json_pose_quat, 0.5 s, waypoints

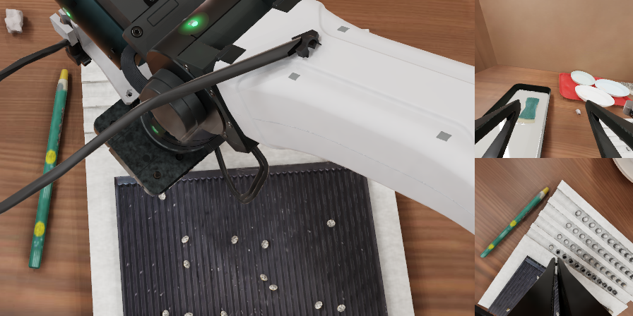R 257 19 46, 17 14 -97, 69 -73 1, 5. L 243 265 178, 100 5 -9, 6 -99 11, 95. Camera 4 8 730, 33 -7 -94, 1 -100 7
{"right": {"position": [0.257, 0.019, 0.046], "rotation": [0.035, -0.923, -0.369, -0.107], "gripper": 0.005}, "left": {"position": [0.243, 0.265, 0.178], "rotation": [0.023, 0.735, 0.059, 0.675], "gripper": 0.095}}

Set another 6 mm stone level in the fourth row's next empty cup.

{"right": {"position": [0.268, 0.024, 0.040], "rotation": [0.030, -0.911, -0.404, -0.072], "gripper": 0.001}, "left": {"rotation": [0.023, 0.734, 0.059, 0.676]}}
